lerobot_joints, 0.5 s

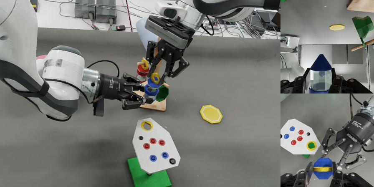R joints 70 18 -26 -99 34 111 -98, 356 16 298, -27 31 -91, 75 66 0, 38. L joints -22 14 -14 -137 -113 121 -27, 356 24 212, -5 -97 -24, 100 -5 -2, 40. Camera -116 197 787, 63 -19 -75, -13 -98 14
{"right_j1.pos": 70.2, "right_j2.pos": 17.5, "right_j3.pos": -25.6, "right_j4.pos": -98.7, "right_j5.pos": 34.2, "right_j6.pos": 111.1, "right_j7.pos": -98.2, "right_grip.pos": 44, "left_j1.pos": -22.3, "left_j2.pos": 14.1, "left_j3.pos": -13.7, "left_j4.pos": -136.8, "left_j5.pos": -112.6, "left_j6.pos": 120.8, "left_j7.pos": -26.6, "left_grip.pos": 47}

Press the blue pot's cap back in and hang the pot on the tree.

{"right_j1.pos": 65.9, "right_j2.pos": 17.7, "right_j3.pos": -21.5, "right_j4.pos": -98.3, "right_j5.pos": 34.4, "right_j6.pos": 111.0, "right_j7.pos": -99.4, "right_grip.pos": 0, "left_j1.pos": -22.3, "left_j2.pos": 14.1, "left_j3.pos": -13.7, "left_j4.pos": -136.8, "left_j5.pos": -112.6, "left_j6.pos": 120.8, "left_j7.pos": -26.6, "left_grip.pos": 1}
